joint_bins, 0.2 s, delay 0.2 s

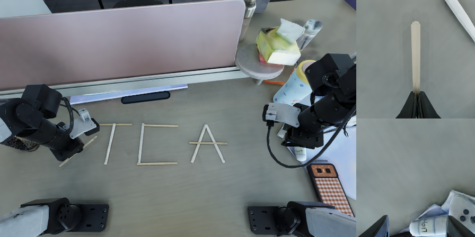R joints -1 79 62 -73 0 -70, 220 -314 124, -1 0 -100, 93 -36 -1, 49. L joints 4 76 44 -58 0 47, 194 326 57, 0 0 -100, -68 -74 -1, 4. Camera 60 -3 554, 44 1 -90, 1 -100 -1

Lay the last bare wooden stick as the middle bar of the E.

128 128 128 128 128 128 129 97 132 131 130 128 117 0
